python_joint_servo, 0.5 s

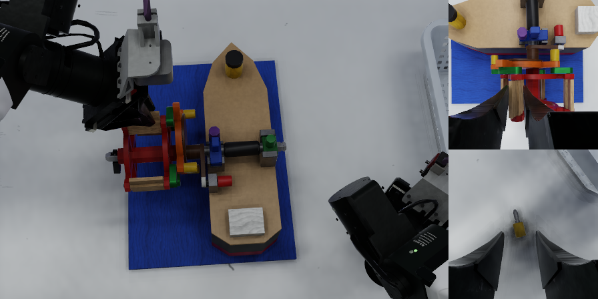R joints 36 70 28 -30 42 65, 221 -254 28, 58 -40 -71, -58 -82 -2, 40. L joints -17 95 84 -55 46 58, 321 101 190, 6 -77 -63, -100 -8 0, 16. Camera 4 4 860, 37 0 -93, 2 -100 1
right.servo_j([0.630, 1.217, 0.492, -0.520, 0.727, 1.130])
right.gripper.move(0.040)
left.servo_j([-0.298, 1.659, 1.467, -0.952, 0.798, 1.012])
left.gripper.move(0.016)

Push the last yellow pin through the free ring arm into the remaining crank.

right.servo_j([0.572, 1.095, 0.401, -0.377, 0.627, 0.824])
left.servo_j([-0.297, 1.665, 1.456, -0.939, 0.812, 1.008])
